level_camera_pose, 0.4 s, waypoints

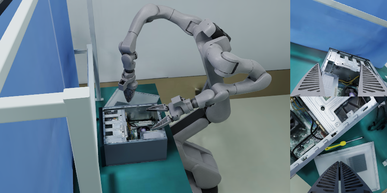R -107 1163 1656, -4 99 11, -87 -9 49, 1. L 30 1056 1323, -93 37 -8, -20 -29 94, 119. Camera 1314, 0 56 83, 100 0 0
R473791664496599511413491549001 L508764581407537492480471594119

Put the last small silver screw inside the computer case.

R487777659487599504402486517000
